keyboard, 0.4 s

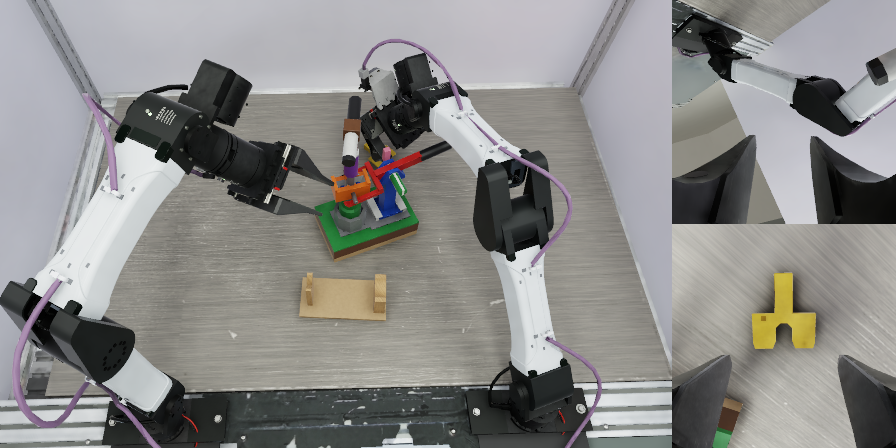R 103 891 724, -39 81 44, 74 -1 67, 79. L -33 623 414, 67 73 8, 37 -43 82, 39. Camera 959, -1 86 51, 100 1 0

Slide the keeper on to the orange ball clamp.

R> a1 f2 L> f1
